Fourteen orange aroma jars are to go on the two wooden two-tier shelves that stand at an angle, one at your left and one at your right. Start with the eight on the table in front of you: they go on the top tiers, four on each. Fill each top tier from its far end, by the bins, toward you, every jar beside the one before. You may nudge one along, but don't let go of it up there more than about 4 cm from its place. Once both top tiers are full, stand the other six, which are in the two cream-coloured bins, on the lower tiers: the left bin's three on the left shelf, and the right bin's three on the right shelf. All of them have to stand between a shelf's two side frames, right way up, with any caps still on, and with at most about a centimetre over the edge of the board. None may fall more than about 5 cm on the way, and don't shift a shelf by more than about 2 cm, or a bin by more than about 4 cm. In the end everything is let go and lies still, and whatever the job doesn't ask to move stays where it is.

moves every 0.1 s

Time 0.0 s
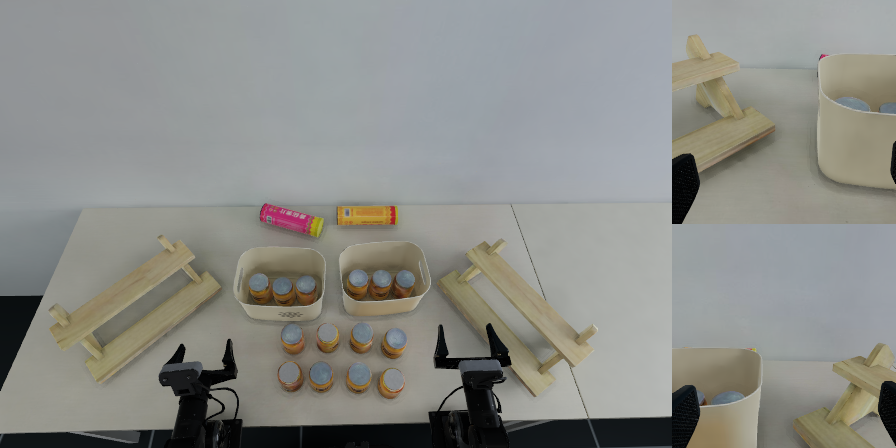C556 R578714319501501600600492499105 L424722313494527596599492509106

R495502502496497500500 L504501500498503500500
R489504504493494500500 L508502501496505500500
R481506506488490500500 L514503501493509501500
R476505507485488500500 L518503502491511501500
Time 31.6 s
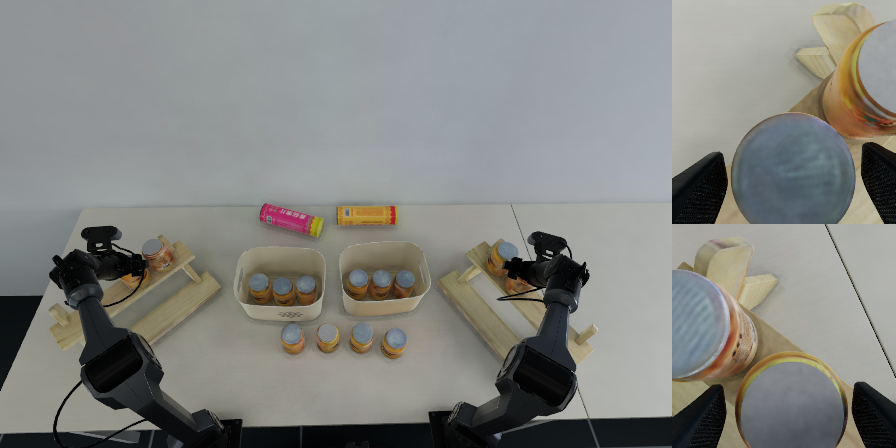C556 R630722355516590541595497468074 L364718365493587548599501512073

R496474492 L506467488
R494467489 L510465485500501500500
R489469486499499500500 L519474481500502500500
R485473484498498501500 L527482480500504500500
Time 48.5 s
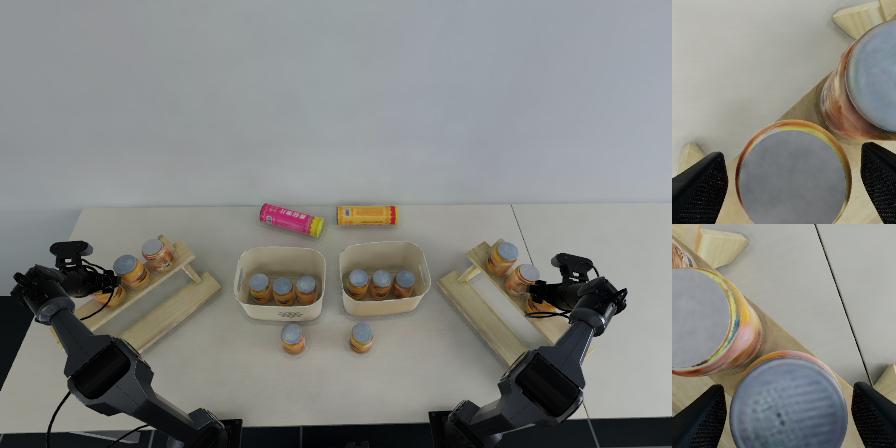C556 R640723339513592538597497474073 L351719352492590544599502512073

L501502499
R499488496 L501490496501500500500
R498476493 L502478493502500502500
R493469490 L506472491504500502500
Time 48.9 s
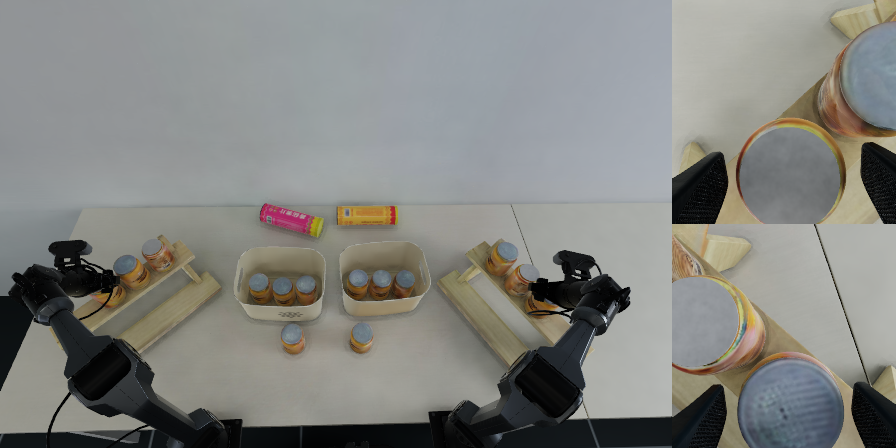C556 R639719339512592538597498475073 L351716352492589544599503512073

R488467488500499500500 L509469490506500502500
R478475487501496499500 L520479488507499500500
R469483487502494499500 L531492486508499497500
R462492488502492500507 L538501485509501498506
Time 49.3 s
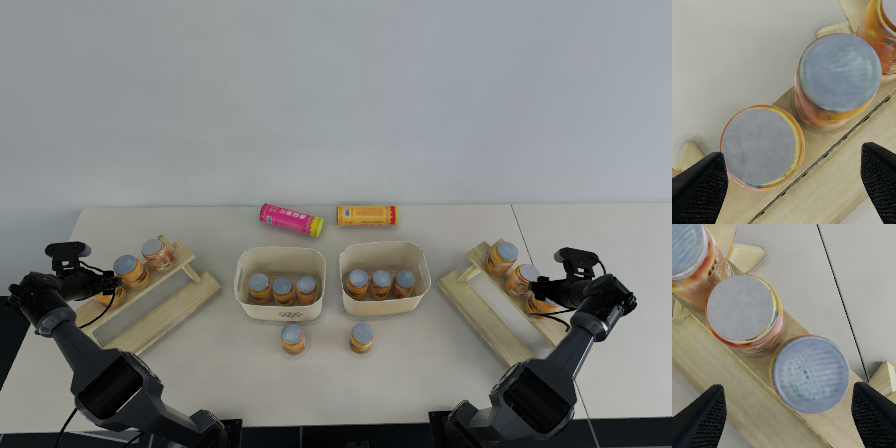C556 R633710335513590542597496478075 L359709347492586551599501513074

R457499489501490501507 L539503487510502500506
R455503491501489501507 L539501488508503501508
R455504491500488501505 L539500489507504501505
R456505492500488501500 L540501490505505501500
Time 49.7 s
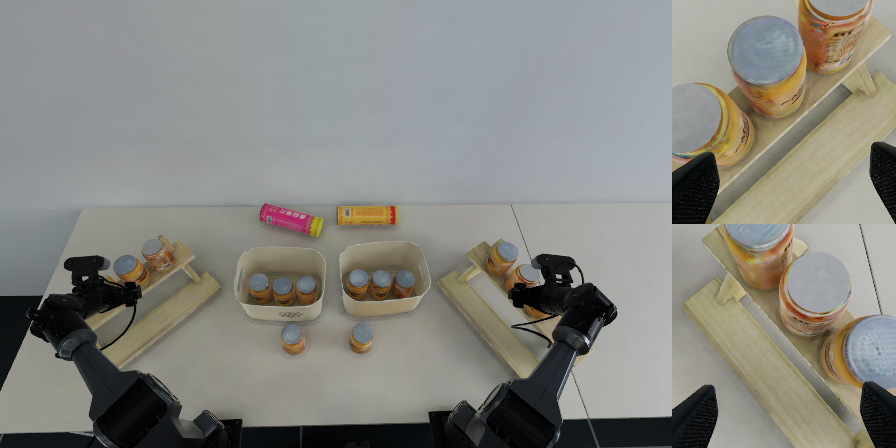C556 R619710333508589545599497489084 L372710342494581558599500511083

R456506492500488501500 L542502491504507501500
R456508492500488501500 L543504491502508501500
R456509492499488501500 L543505491502508500500
R457509492499488500500 L543506491502508500500
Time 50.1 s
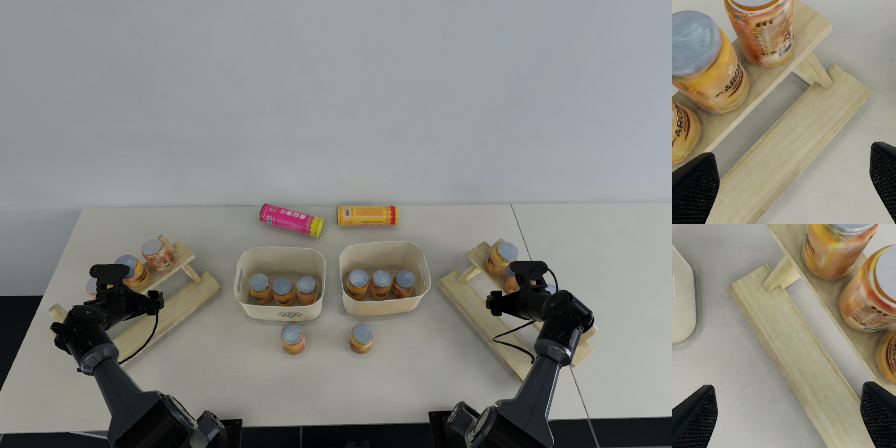C556 R605711331501589546600497503084 L386710339498580560600501502083

R458510493500489500500 L543507491502508500500
R459511493500489500500 L543508491501508500500
R461511493499490500500 L542509491501508500500
R461511493499490500500 L542510491500508500500
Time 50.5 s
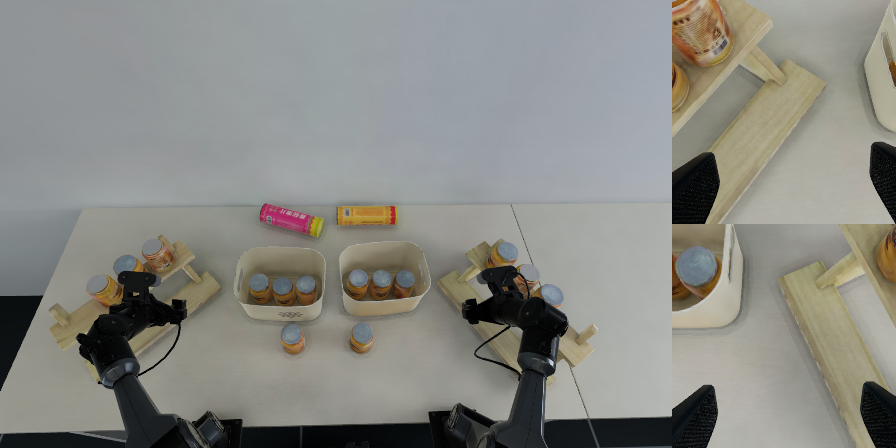C556 R590714329494589546598498518084 L401712337504579561600501492083

R462512493499490500500 L542510491500508500500
R463513493499490499500 L542511491499508500500
R463513494499490499500 L541512491499508500500
R464513494499491499500 L540513491498508500500
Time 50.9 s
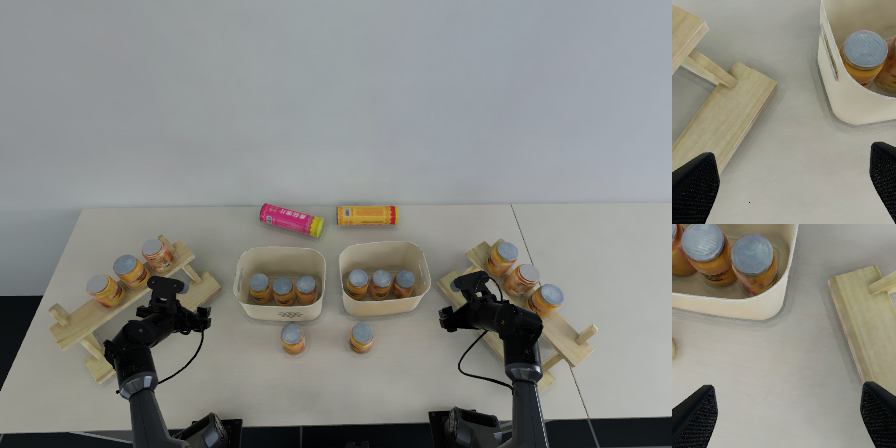C556 R576717327487589544595498531084 L416715335511579560598500481083

R464514494500491499500 L539513491498508501500
R464515495500491499500 L539513491498508501500
R464515495500491499500 L539514490498508501500
R465515496500491499500 L539515491498507501500
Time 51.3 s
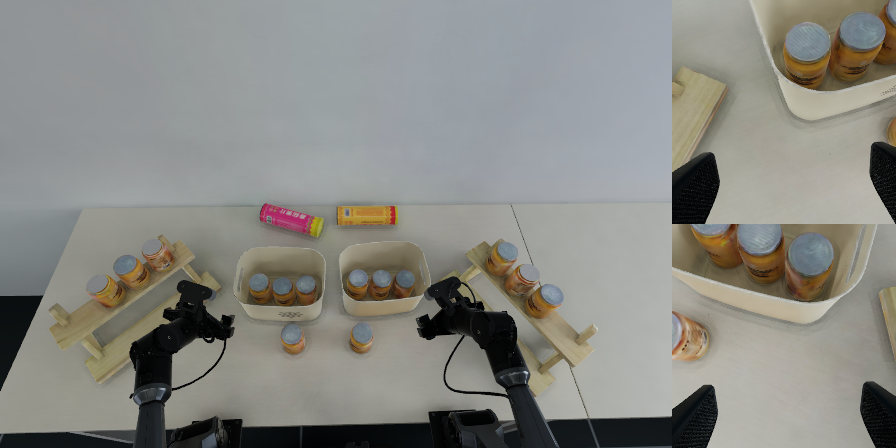C556 R563721326482589542591498542084 L430719332517581556595500470083

R465516496500491499500 L538515492499507501500
R465518497499491499500 L538516492499507501500
R465520497499491498500 L537516493499507501500
R466521498499491498500 L537517493499507501500
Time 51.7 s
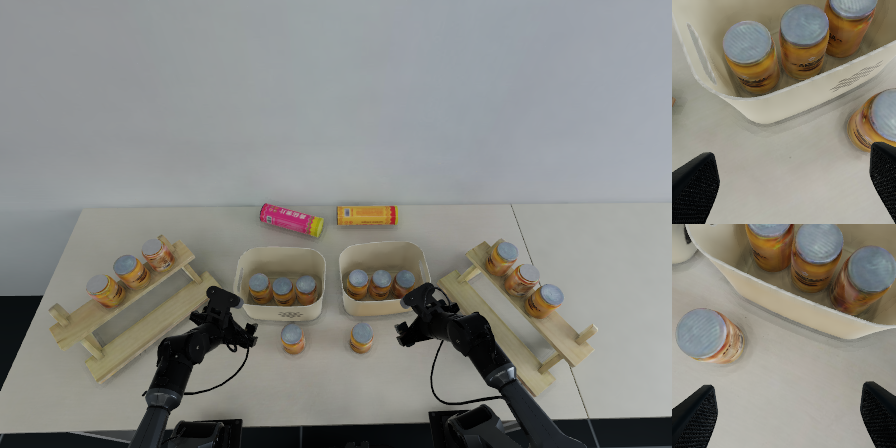C556 R550726324477589540585498553084 L444723330522582553592500461083

R466523498499491498500 L537518494498508501500
R466524499499491498500 L536521495498508502500
R467524499499491498500 L536523496498508502500
R470525500499492498500 L533525497498507502500
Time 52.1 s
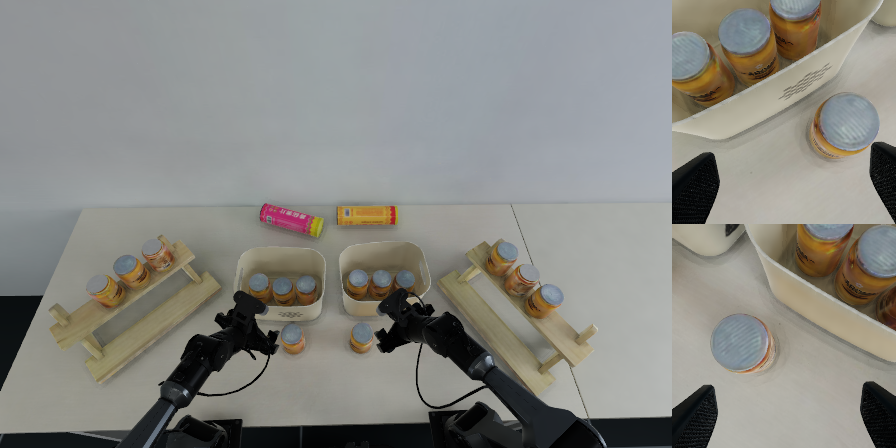C556 R538732324473589536578499562084 L458728328527583549588500452083

R475523500500493498500 L528523498499506502500
R480521500500494498500 L522520498499504501500
R485518501500496498500 L517517499499503501500
R489516501500497498500 L514516500499503501500
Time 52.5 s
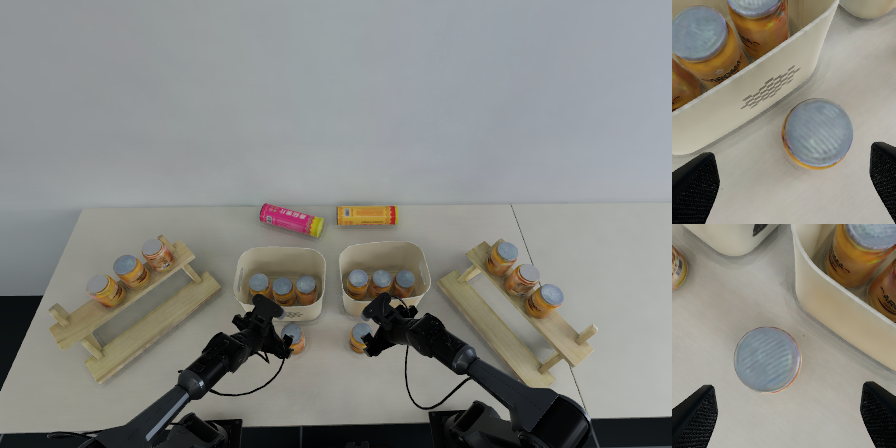C556 R530738324471589535574498567084 L466734328529584546585500448083

R492515501500497498500 L511515500499503501500
R494514500 L508513499
R497511500 L505510499
R498510500 L504510499500502501500
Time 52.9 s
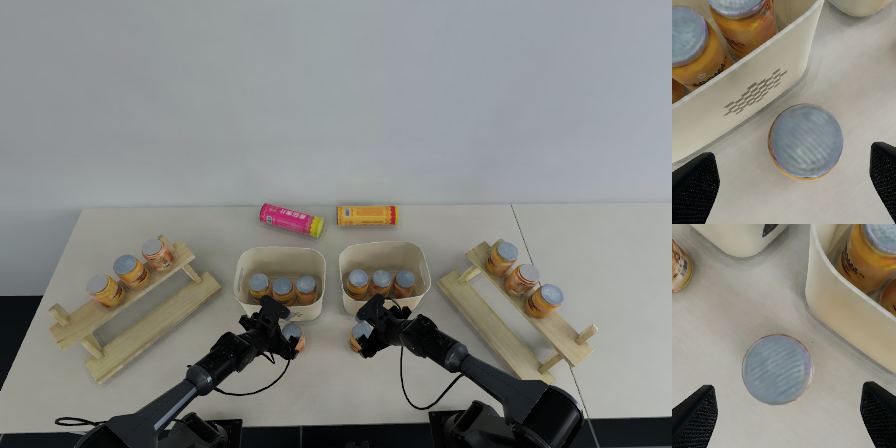C556 R528740324470589534573498568084 L469737328530584545584499446083

R499511500499498498500 L504511499
R498512500 L505512499
R498513500 L505512499500502502500
R499510499 L503510499
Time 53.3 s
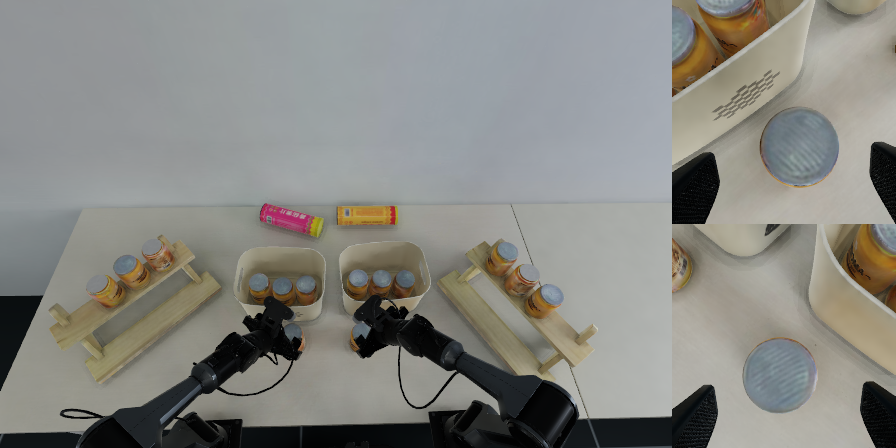C556 R526742324470589534572498569084 L471739328530584545583500445083

R500508499 L501507499
R501506499 L499505499
R502506499 L499505498
R502506499 L499505498
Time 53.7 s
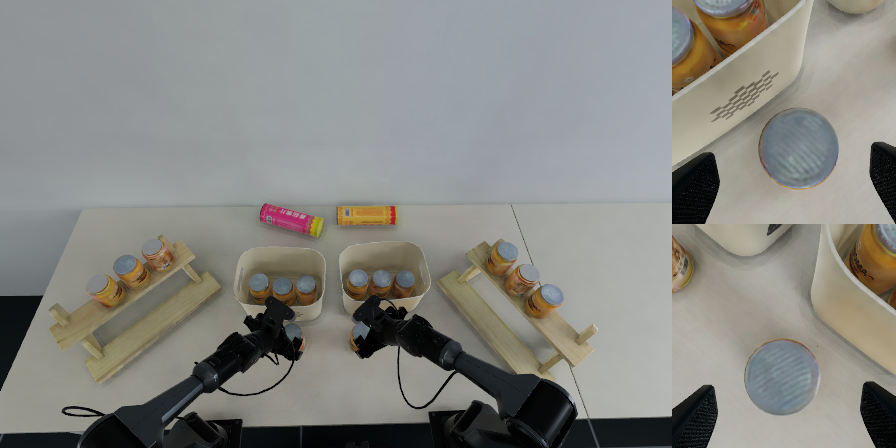C556 R526743324470589533572498570084 L471739328530584545583500445083

R502506499 L499505498
R502505499 L499504499
R502503500 L500503500
L500501500
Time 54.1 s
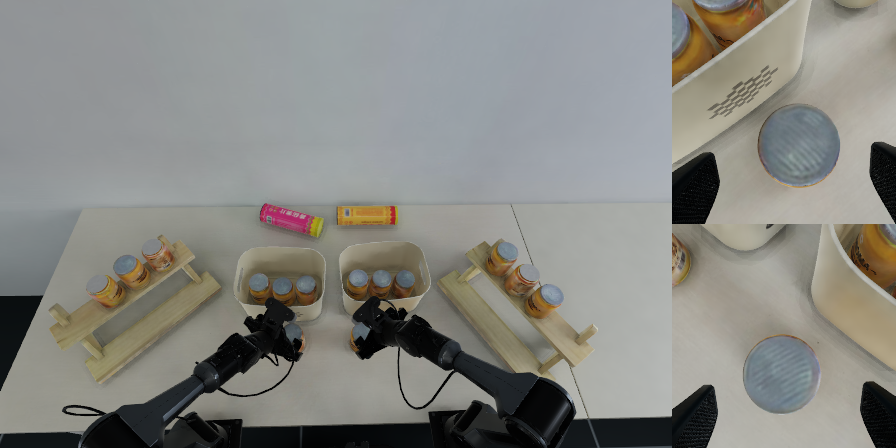C556 R526744324471590533572498570084 L471740328529585544583501444083

hold
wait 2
R496511502500499500500 L504511501
R492523503 L508522503500501500500
R491528504 L509528505
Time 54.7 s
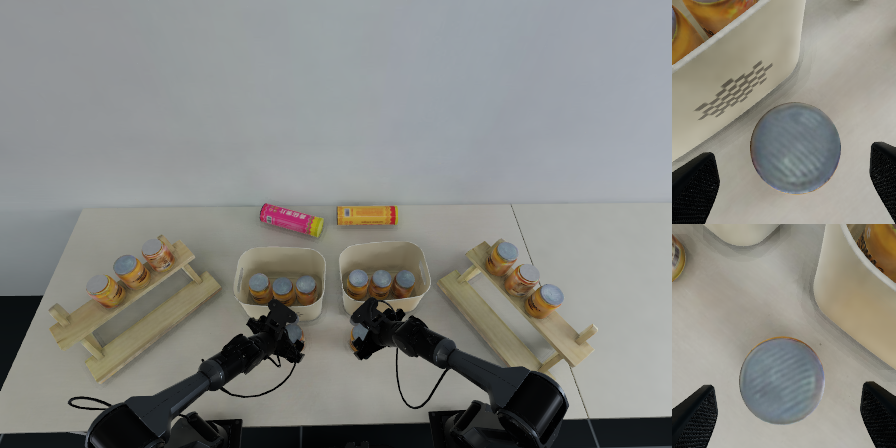C556 R525749325471590532571498570084 L472745328529585544582501443083

R492527504501499501500 L508527507
R494520504 L506520506
R495515504 L504515505
R496509503 L503509504
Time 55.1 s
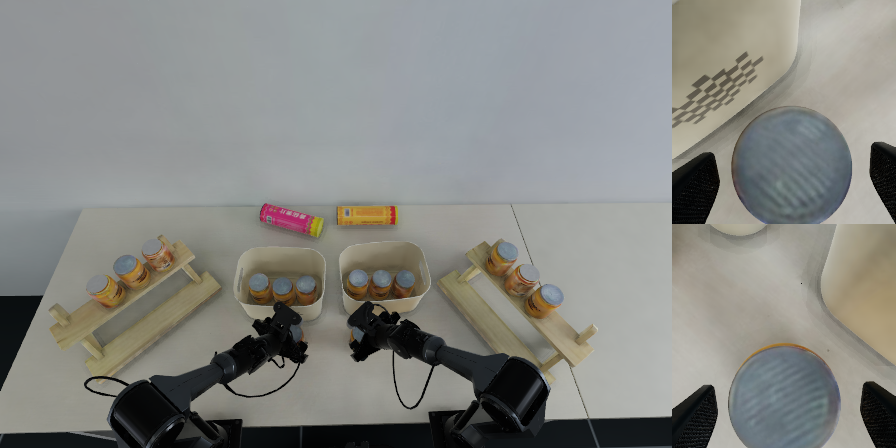C556 R524756326471590533571497570084 L474752330529585544582501443083

R497507502 L502507503
R498503500500499500487 L501504502500499499488
R498501500500500500487 L500502501500499500488
R499500499500500500494 L499501501500499500494
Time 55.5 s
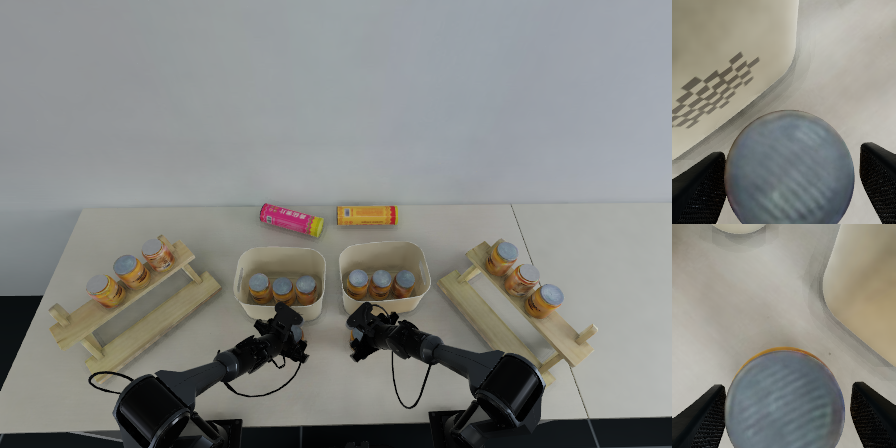C556 R524757326471590533570497571072 L474753331530585544582501443072

hold
hold
hold
R499499500500500501460 L499500500500500500460
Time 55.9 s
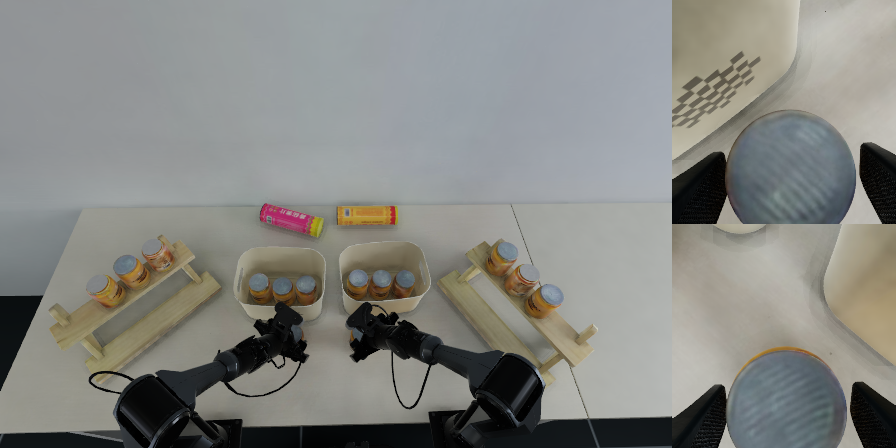C556 R524757326471590533570497571067 L474753331530585544582501443067

R499499500500500501460 L499500500500500500460
R500500500500500500460 L499500500500500500460
R500500500500500500460 L499500500500500500460
R500500501500500500460 L500500500500500500460
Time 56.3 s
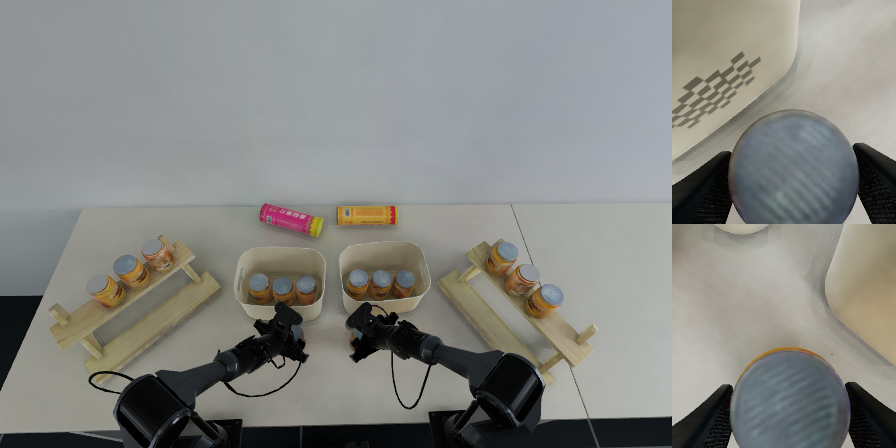C556 R523757326471590533570497571063 L474753331530585544582501443063

R500491500 L500491500
R500482500 L500483499
R504474500500501500490 L496474500
R505465502501502501490 L495465502501499498490
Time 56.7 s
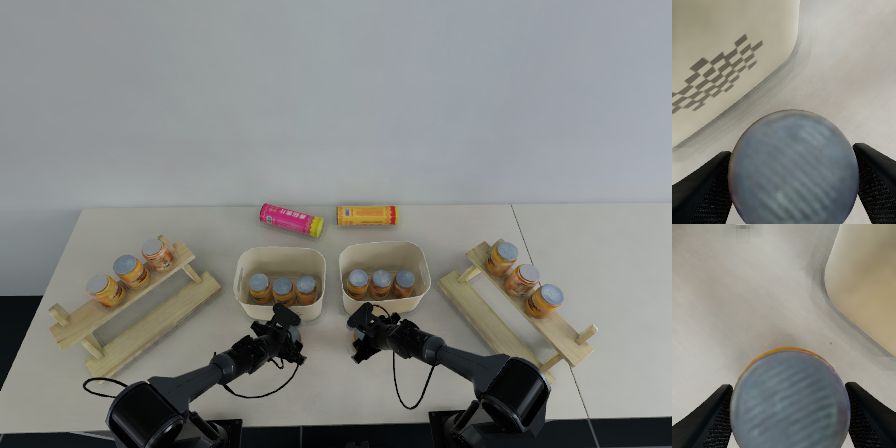C556 R525754324473591530570497571063 L472751329527587541582502443063

R502470504502502503490 L500469506503499497490
R500479505503502503490 L502478507503499497490
R498487505503501502490 L504485507503499497490
R497489505502501502490 L504487508503499498490
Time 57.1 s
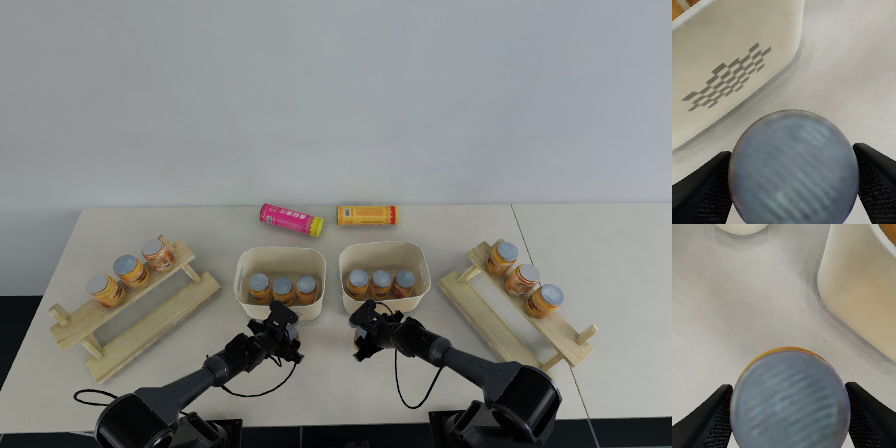C556 R526751324473591531571498570063 L471748328527587541582501443063

R497490505502500502490 L505486508503499497490
R497489506503500502490 L505486508504500497490
R497491505503500502490 L504489507503500498490
R498494504 L502494504
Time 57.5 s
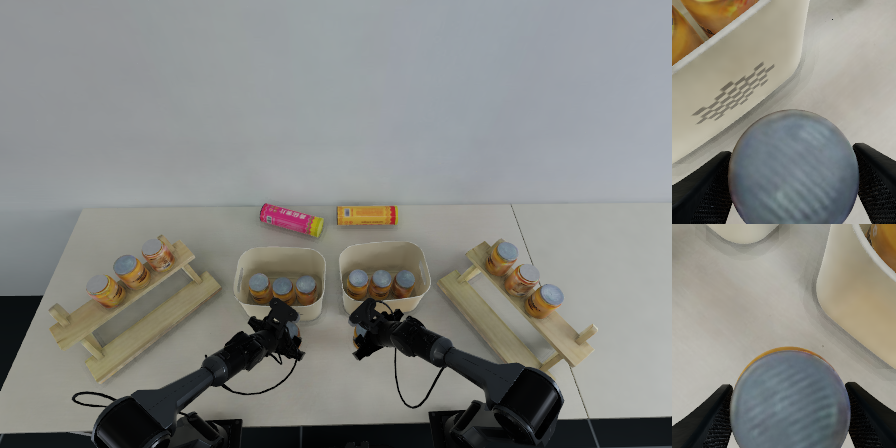C556 R525749325471590532571497570063 L472745330529586543583501444063

R499497503 L501497502
R500498502
hold
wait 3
R509491499500502500490 L491491500501498500490
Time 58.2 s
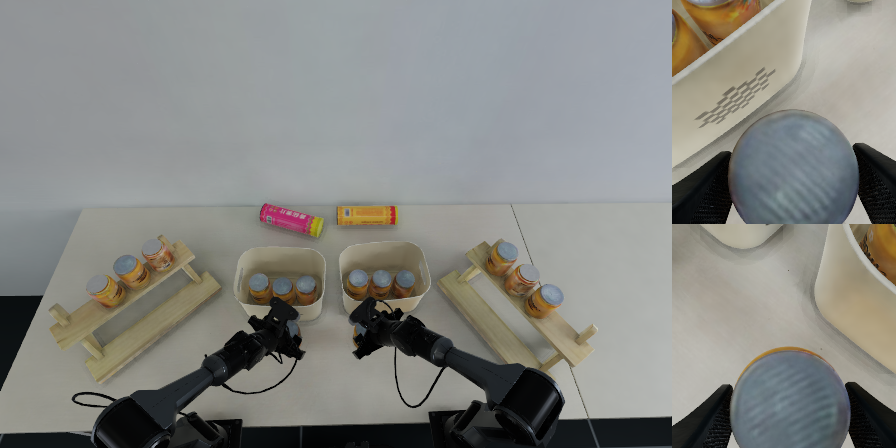C556 R525748325471590533572497570063 L472744330529585544583501444063

R517483498500504500490 L482482499501497500490
R526479497500507500490 L472477498500495500490
R532479495499508499490 L468477497500494500490
R536482494498509499490 L465480496499494500490
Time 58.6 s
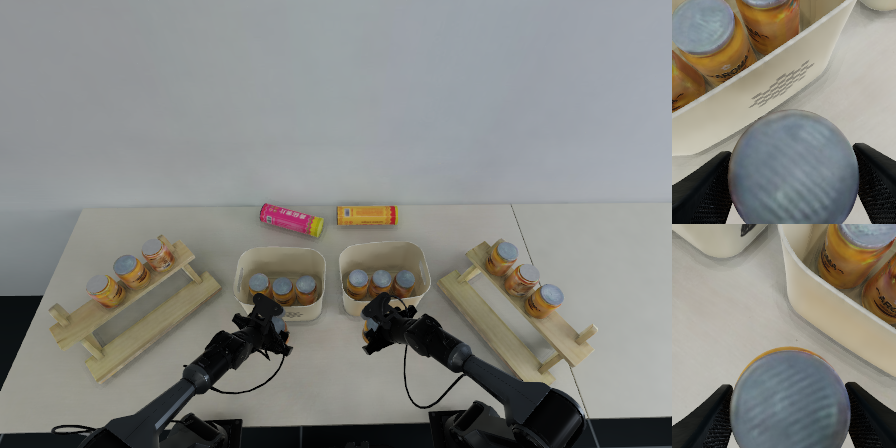C556 R533740326472589537577497564063 L462736330526584547587501450063

R538486493498509499490 L464482496499494500490
R539489492498509499490 L463484496500494500490
R538490491497509499490 L463485496500494499490
R538491490497510499490 L463486497500494499490
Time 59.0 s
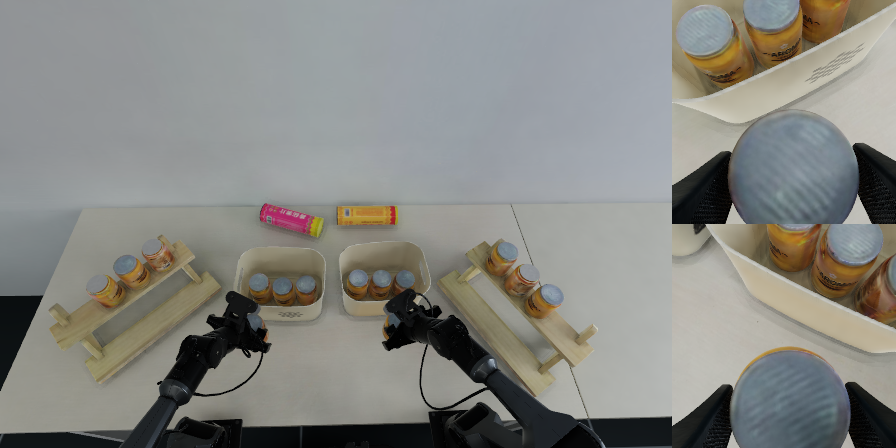C556 R546733325478588541584496554063 L448731329522584549591501458063

R537492490497510500490 L463487497500494500490
R538493491497509500490 L464488497500494500490
R537494491497509500490 L463488497500494499490
R537494491497509500490 L463489497500495499490
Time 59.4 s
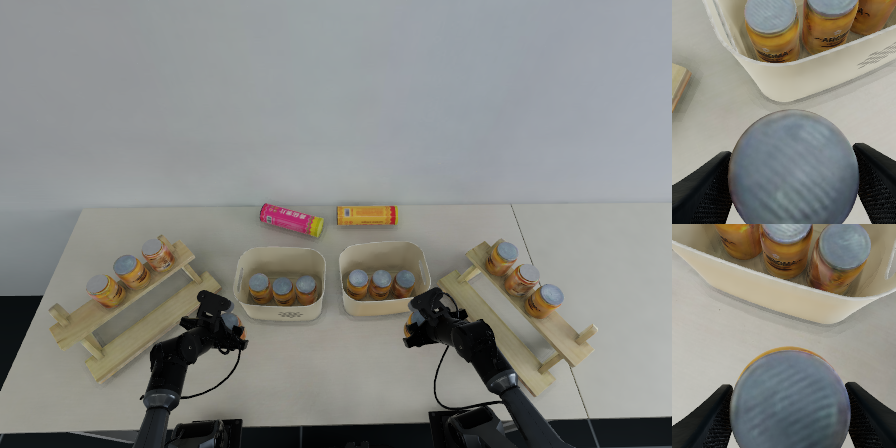C556 R559729324483589543590496543063 L434726328517584551594502467063

R536494491498509500490 L464489498500495499490
R536494492498508501490 L464489498500495499490
R535493493498508501490 L464490499500495498490
R534492494499508501490 L464492499500495498490
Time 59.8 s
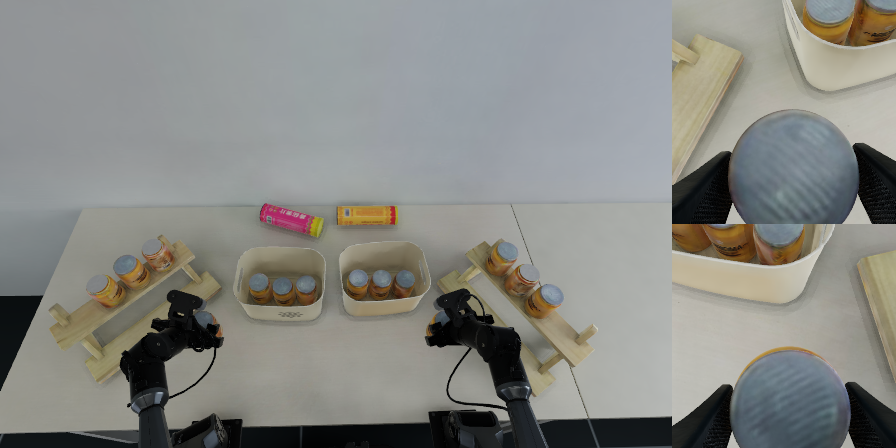C556 R573727322489589544595496532063 L419722327511583554597503475063

R534491495499508502490 L464493500499494498490
R534492495499508502490 L464494500499494497490
R534492496499507502490 L464494501499494497490
R533493496499507502490 L464495501500495497490
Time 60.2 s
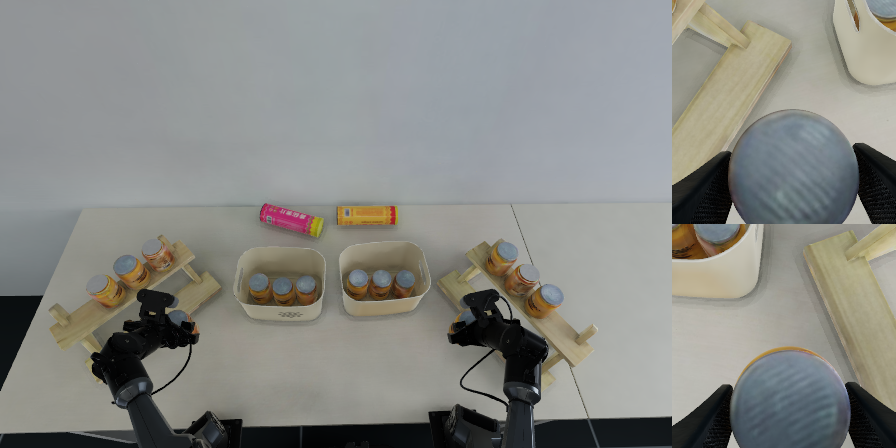C556 R586723320496589546598494520063 L405718327506584555599504483063

R533494497499507502490 L464495502500495497490
R533495498499507503490 L464496502500495497490
R534496498499507504490 L464496503500494496490
R534496499499508504490 L463496503500494496490
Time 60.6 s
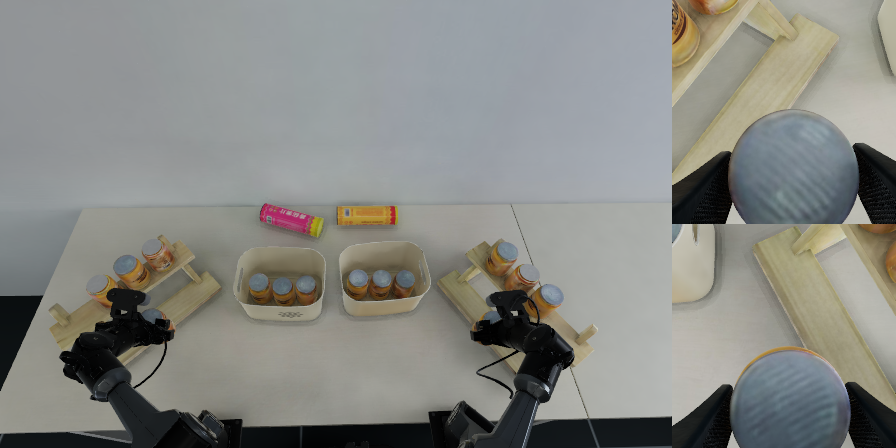C556 R599720319502588547599493509063 L391716326501584555600504491063

R534496499499508504490 L463496504501495496490
R534496500500507504490 L463497504501495497490
R534496500500507504490 L464498505501495497490
R534496501500507503490 L464498506501495496490
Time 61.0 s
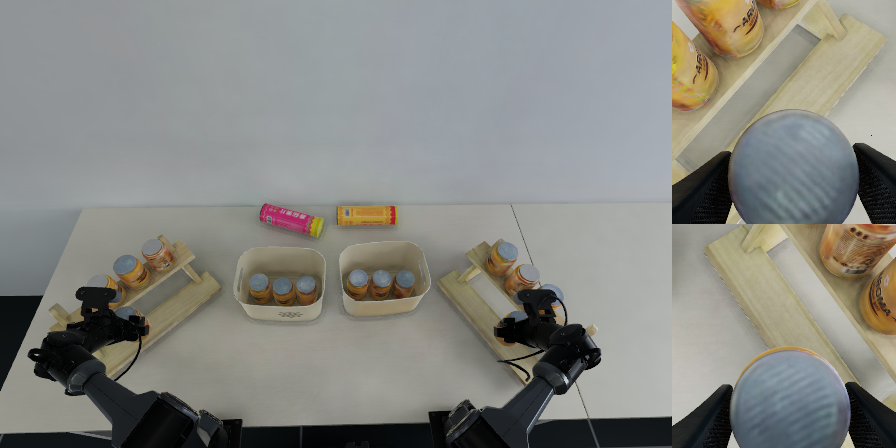C556 R613718318506589546600494498063 L376714327497583555600504499063

R534497501500507503490 L463498506501495496490
R535498501500507504490 L463499507501495496490
R535499502500507504490 L464500508501494497490
R535499503500507504490 L464502510500495496490
